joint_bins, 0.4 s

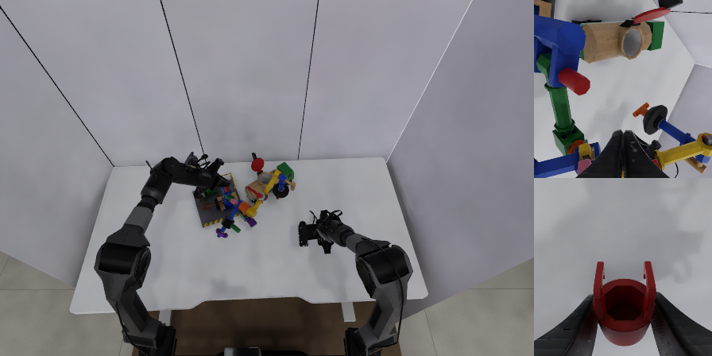R joints 22 105 -51 -28 26 -49, 346 -216 51, 34 -8 -94, 94 6 34, 36. L joints -9 103 -91 -42 60 -28, 428 120 253, 30 -64 -71, 46 -56 69, 0. Camera -105 -28 1071, 56 1 -83, 2 -100 -1

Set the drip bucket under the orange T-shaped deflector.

122 120 147 113 71 169 0 128 128 128 128 128 128 0
